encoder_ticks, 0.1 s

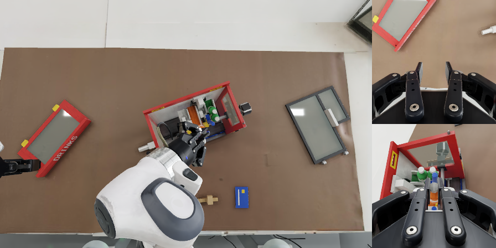R joints 29 15 27 -88 -52 86 139, 511 -43 303, 49 -55 -67, -87 -35 -35, 13. L joints -13 -26 8 -117 4 93 -6, 421 419 341, 0 0 -100, 6 -100 0, 41. Camera 451 20 890, 14 -2 -99, 0 -100 2
2378,2222,2361,1044,1462,3027,3628,13,1904,1757,2142,713,2090,3107,1983,41

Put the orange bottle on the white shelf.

2388,2267,2355,1080,1442,3009,3648,0,1904,1757,2142,713,2090,3107,1983,41
